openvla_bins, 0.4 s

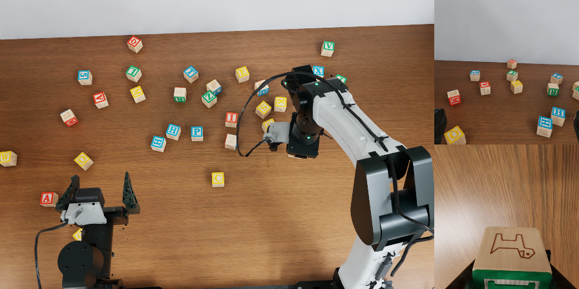R 198 12 892, 3 41 91, 19 -90 40, 29. L -235 72 743, -5 -91 42, 100 -6 -1, 101. Camera 910, -1 -37 -93

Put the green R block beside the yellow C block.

54 153 121 127 116 97 36 128 128 128 128 128 128 255
